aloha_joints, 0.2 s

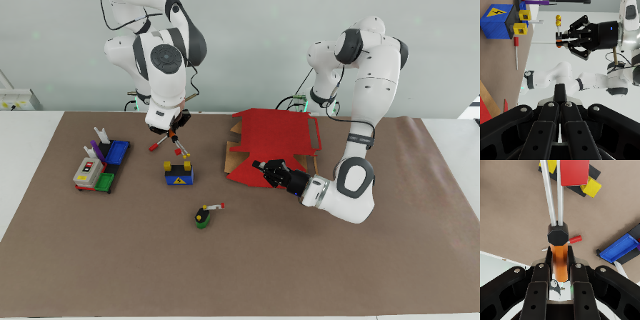R joints 13 -6 10 -118 -2 97 -6, 418 -239 187, -23 -15 -96, 49 -87 2, 19. L joints -4 41 -14 -87 -71 80 36, 546 40 184, -49 -87 1, 2 0 100, 1. Camera 1059 -56 891, -60 5 -80, 3 100 4
[-0.062, 0.715, -0.245, -1.512, -1.244, 1.390, 0.625, 0.01, 0.225, -0.105, 0.167, -2.062, -0.031, 1.701, -0.100, 0.21]

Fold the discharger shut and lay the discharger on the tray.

[-0.055, 0.712, -0.250, -1.500, -1.242, 1.395, 0.622, 0.01, 0.192, -0.216, 0.126, -2.192, 0.003, 1.745, -0.094, 0.01]
